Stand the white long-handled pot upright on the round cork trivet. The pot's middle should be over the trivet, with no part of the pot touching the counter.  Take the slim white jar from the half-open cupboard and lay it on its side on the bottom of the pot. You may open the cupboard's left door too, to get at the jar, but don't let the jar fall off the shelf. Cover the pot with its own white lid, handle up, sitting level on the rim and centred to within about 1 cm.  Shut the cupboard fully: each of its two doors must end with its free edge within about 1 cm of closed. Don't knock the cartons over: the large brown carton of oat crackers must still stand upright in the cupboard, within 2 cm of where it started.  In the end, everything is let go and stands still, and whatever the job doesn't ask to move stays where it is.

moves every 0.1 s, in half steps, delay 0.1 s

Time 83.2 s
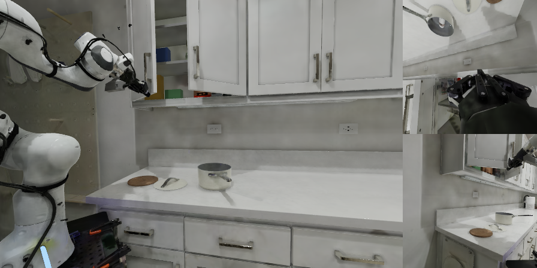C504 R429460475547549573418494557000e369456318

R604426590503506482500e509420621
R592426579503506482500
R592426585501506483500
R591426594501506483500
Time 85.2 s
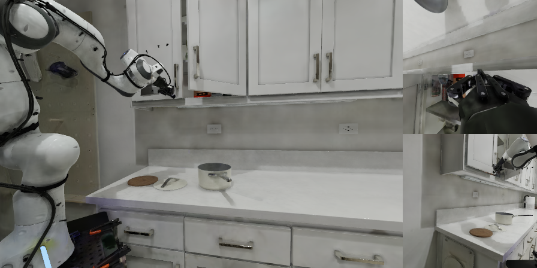C504 R456457511551545573419497558000e380437359

R526456559501500489500
R526456559501500489500
R524456553501500489500
R523456549501500489500
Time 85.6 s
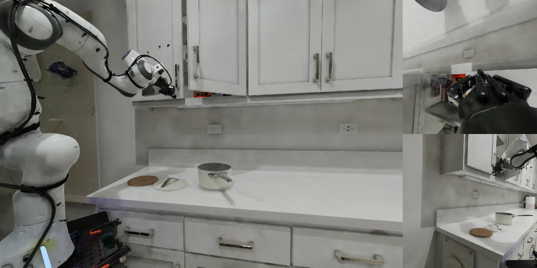C504 R457457513551545573419497559000e380437361

R520456546503500489500
R519456544503500489500
R518456542501500491500
R520456540501500491500
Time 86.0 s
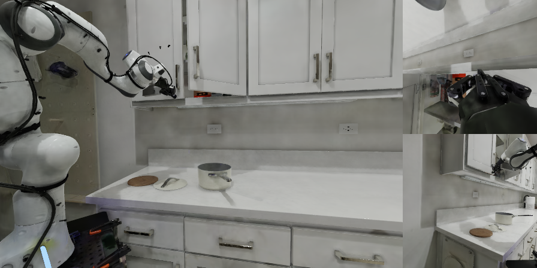C504 R458456514551545573419497558000e381437363

R519456538501500491500
R515458533501500491500
R512458523502500493500
R506460513504500494500
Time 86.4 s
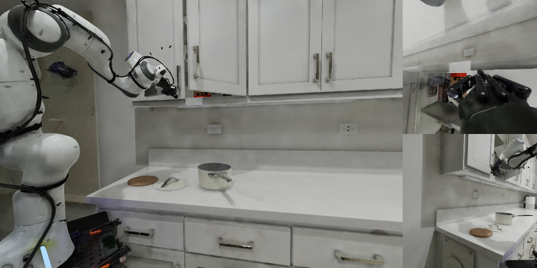C504 R459456518552544573419500558000e381436367

R504468501
R501478496
R501484496
R501484496
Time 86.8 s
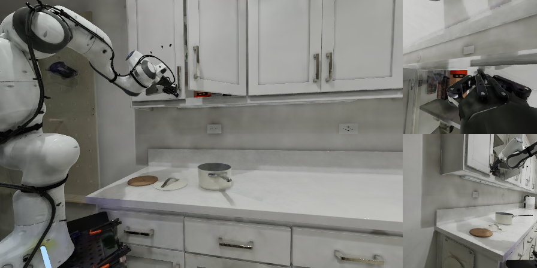C504 R460453520553543573419500558000e382436368

R499486496
R499490496
R499494496
R499498496
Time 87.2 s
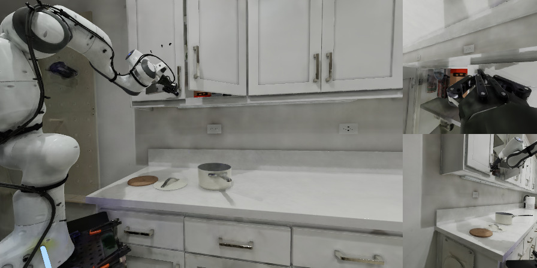C504 R460451520553542574419500558000e382436368

R499500496
R495500466498500501500
R493500435
R492502433497498503500
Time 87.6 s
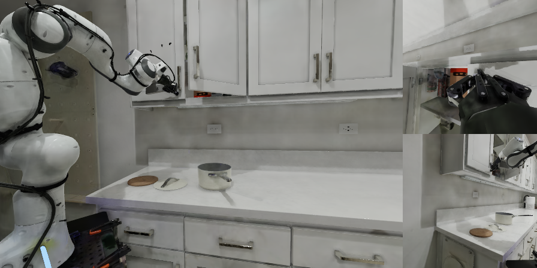C504 R460450519553542574419500558000e381436367

R489512409495498504500
R485520393492498507500
R483528379490498508500
R480530397492498509500
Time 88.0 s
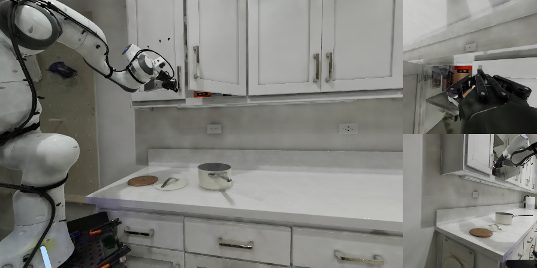C504 R461447511553541574419501558000e380437360

R478532396492496509500
R477534394491496509500
R477536387491494509500
R477534406492494509500
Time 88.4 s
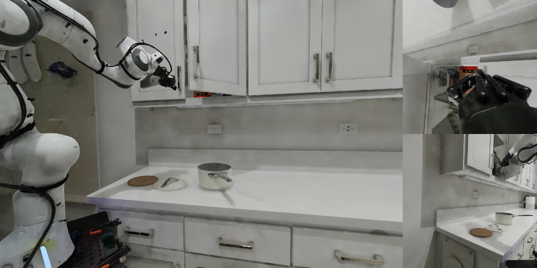C504 R460446498553542573419502558000e378439348

R480534403493494511500
R484538402491494511500
R490538394491492511500
R488536413493492511500
